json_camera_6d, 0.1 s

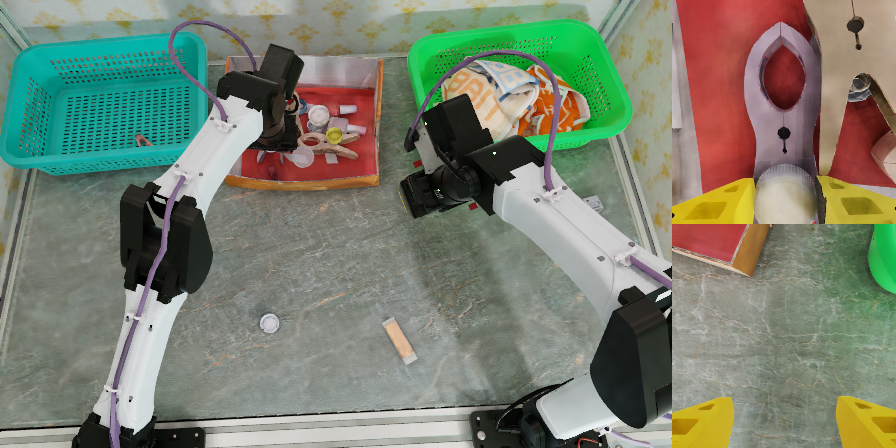R 150 -53 814, -13 3 99, 92 -38 13, 52. L -122 -157 954, -7 7 100, 100 5 7, 30. Camera 858, -1 -39 -92
{"right": {"position": [0.150, -0.053, 0.814], "rotation": [-0.376, -0.926, -0.020, 0.917, -0.375, 0.133], "gripper": 0.052}, "left": {"position": [-0.122, -0.157, 0.954], "rotation": [0.050, -0.996, 0.072, 0.996, 0.055, 0.069], "gripper": 0.030}}

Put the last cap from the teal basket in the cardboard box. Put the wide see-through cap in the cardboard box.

{"right": {"position": [0.147, -0.064, 0.796], "rotation": [-0.368, -0.926, -0.089, 0.914, -0.377, 0.147], "gripper": 0.052}, "left": {"position": [-0.121, -0.152, 0.953], "rotation": [0.062, -0.994, 0.087, 0.993, 0.070, 0.097], "gripper": 0.043}}
